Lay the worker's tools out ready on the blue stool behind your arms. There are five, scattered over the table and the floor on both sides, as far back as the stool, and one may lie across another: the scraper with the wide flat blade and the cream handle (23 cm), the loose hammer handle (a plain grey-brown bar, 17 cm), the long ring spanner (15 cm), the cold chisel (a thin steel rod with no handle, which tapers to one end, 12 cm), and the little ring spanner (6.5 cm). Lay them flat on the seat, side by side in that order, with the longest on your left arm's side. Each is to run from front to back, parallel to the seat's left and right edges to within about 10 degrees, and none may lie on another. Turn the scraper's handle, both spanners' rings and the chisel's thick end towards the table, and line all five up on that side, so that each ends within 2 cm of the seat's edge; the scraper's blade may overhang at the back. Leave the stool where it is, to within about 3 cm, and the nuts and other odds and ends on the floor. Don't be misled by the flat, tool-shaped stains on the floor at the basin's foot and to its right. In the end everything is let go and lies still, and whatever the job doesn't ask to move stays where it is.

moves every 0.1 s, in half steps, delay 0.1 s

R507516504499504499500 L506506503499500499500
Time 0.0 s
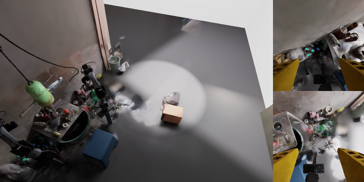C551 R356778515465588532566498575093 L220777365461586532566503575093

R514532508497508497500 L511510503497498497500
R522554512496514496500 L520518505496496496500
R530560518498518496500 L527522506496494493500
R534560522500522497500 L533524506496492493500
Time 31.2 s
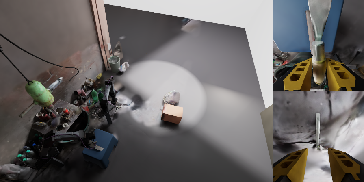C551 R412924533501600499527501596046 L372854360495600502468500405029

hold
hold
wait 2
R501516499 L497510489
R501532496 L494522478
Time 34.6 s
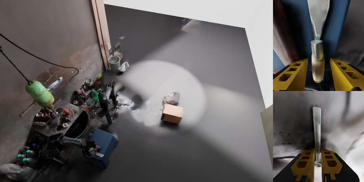C551 R412943532501600498529501596011 L370876351497600503467502406051

R500422500 L478374515502476483500
R502394510 L449396515500468489500
R505378535507502498490 L421432516496464499500
R507402542507502498490 L431464511493472504500
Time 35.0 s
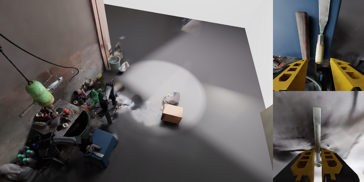C551 R411933528501600497529503596011 L366861352505600505478506403051

R493410519503494500490 L435464510494472503500
R480412483496486502490 L439458508494468497500
R468404458492478500490 L427452507493464496500
R459402456492468500490 L421446510493460493496
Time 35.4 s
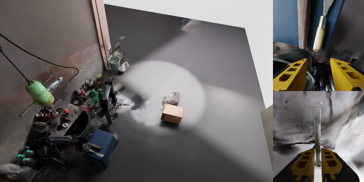C551 R411923528501600499527500596011 L355858354501600504493504400051

R451408462496460502490 L420450506493458493500
R453418469499460501490 L424456502491462495500
R454424464497460500490 L422460500491460495500
R452426460497458500490 L419462500491458495500
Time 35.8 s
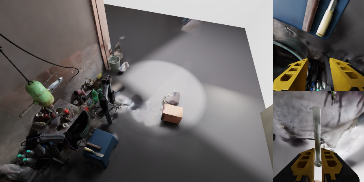C551 R404912522501600498510502599011 L343852356502600503512503401048

R455434463497462500490 L424464499491462495500
R457434461496462502490 L424464499491462495500
R458436457494462500490 L421466499490460493500
R462440461494466500490 L425470497490464496500
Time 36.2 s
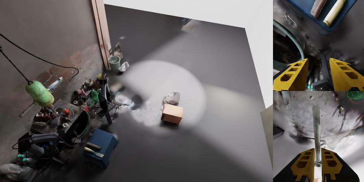C551 R397905517501600497492503600011 L331848358503600502533501405048

R474454472497476500490 L422470495491462495495
R490468479494486500490 L421470493490462493495
R497478483494492500490 L428474492491466495500
R497478489496494499490 L426474493491464495500
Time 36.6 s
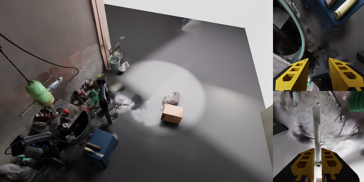C551 R395902514502600497484503599011 L320845360504600501549499413043

R497478489497494500490 L423476490491462495500
R497478489497494500490 L432480487491468495500
R497480492497494500490 L429478487493466493500
R497488494 L426480485491466492500
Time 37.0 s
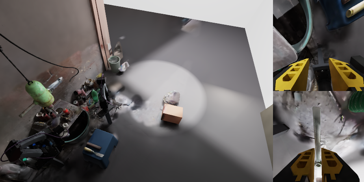C551 R395900514502600496483504599011 L309842361506600501567497426043

R498496493 L437484484493472493500
R500498494 L436484480493472493500
L434486479494472492500
L446490481494478492500
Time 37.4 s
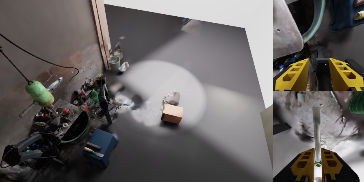C551 R394899513502600495481506598011 L296839362507600501583494445043

L444492477497476492500
L444494474497474489500
L427498472497462489500
L429502471500462489500
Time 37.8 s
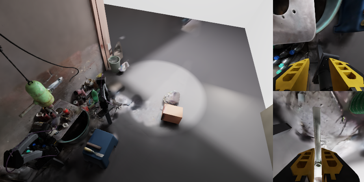C551 R394899513502600495481506598011 L285839361508600501592493462043

L436512466500464489500
L438518466503466489500
L441526466507466490500
L443532470508466491500
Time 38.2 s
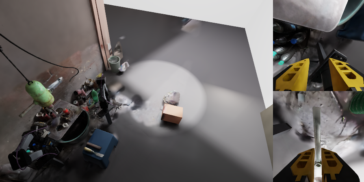C551 R394899513502600495481506598011 L270842355511599502599489495043

L466524487511482494500
L460528492514482497500
L453536491516478498500
L456534491513478498500
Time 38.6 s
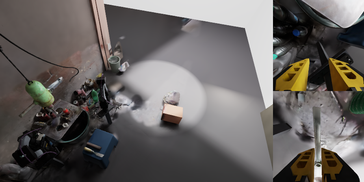C551 R394899513502600495481506598011 L264846350513599504599487511043

L454538490514480503500
L450542488516478504500
L452538487516478504500
L449542484516478507500
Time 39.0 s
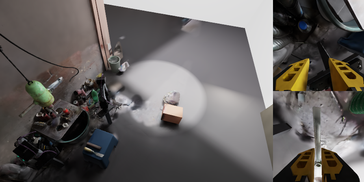C551 R394899513502600495481506598011 L257853344515599507593483533043

L446546481516476510500
L450544480514476508500
L449546476514476511500
L446550473516474512500
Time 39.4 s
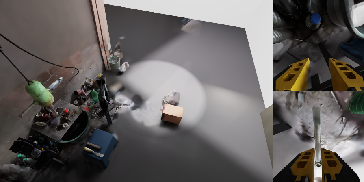C551 R394899513502600495481506598011 L252860339514598511587482546043

L448546473514476514500
L451550470514476514500
L448552467515474517500
L453552466513474515500
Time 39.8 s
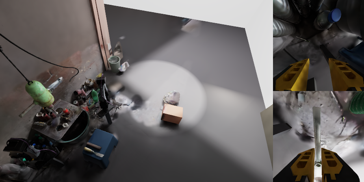C551 R394899513502600495481506598011 L246868333512598516578481560043

L455556463510476518500
L455558460510474521500
L461560457509474520500
L464562457508474521500
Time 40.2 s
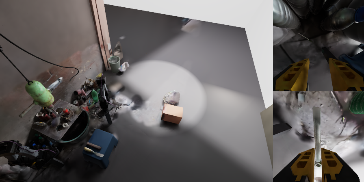C551 R394899513502600495481506598011 L243878325507598520565480573043

L465566456506476522500
L466568451505474524500
L467548465503484523500
L465548464501484525500
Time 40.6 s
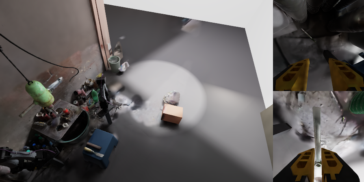C551 R394899513502600495481506598011 L244889318503597523551479583043

L465554461499484527500
L475570457502478524500
L474554461501484523500
L468554461496486524500
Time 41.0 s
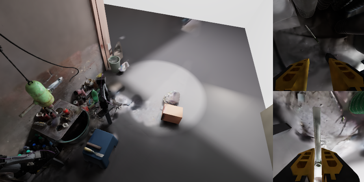C551 R394899513502600495481505598011 L245899314497597523541480589043

L469556463496488524500
L479560469499488521500
L485552472498488520500
L478534476498494520500
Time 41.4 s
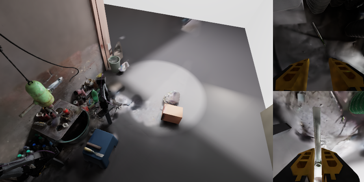C551 R394899513502600495481505598011 L244909309491597521533483593043

L477528484498498517500
L477524486498500517500
L481522491500500514500
L487518493502500513500
